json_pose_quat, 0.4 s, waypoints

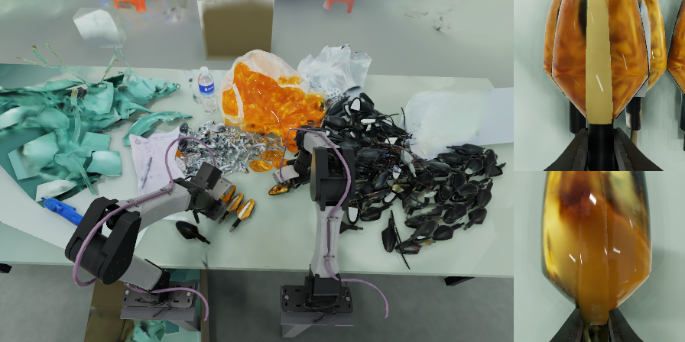R 400 -187 16, -9 13 -99, 89 45 -2, 15. L 267 92 59, 30 -17 -94, -53 -85 -2, 15. Camera -163 -43 901, 57 0 -82, 3 -100 2
{"right": {"position": [0.400, -0.187, 0.016], "rotation": [0.072, -0.525, -0.847, -0.034], "gripper": 0.015}, "left": {"position": [0.267, 0.092, 0.059], "rotation": [0.041, 0.946, -0.271, 0.172], "gripper": 0.015}}

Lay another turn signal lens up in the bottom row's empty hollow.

{"right": {"position": [0.400, -0.187, 0.024], "rotation": [0.071, -0.525, -0.847, -0.035], "gripper": 0.000}, "left": {"position": [0.269, 0.091, 0.057], "rotation": [0.042, 0.946, -0.270, 0.175], "gripper": 0.000}}
